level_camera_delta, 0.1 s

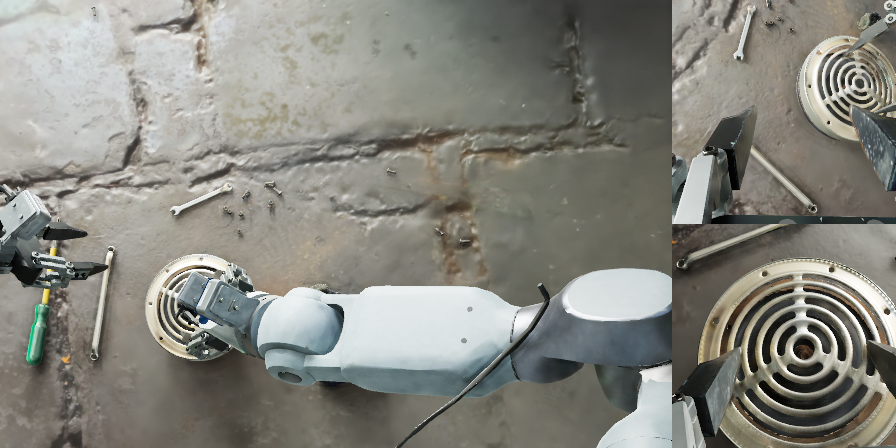R -187 1256 192, -50 83 24, 42 -1 91, 82. L -313 1161 248, 63 76 16, 57 -30 -77, 60. Camera 1332, 0 97 24, 100 0 0

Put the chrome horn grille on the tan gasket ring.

R499504499500500500489 L500500500500500500501
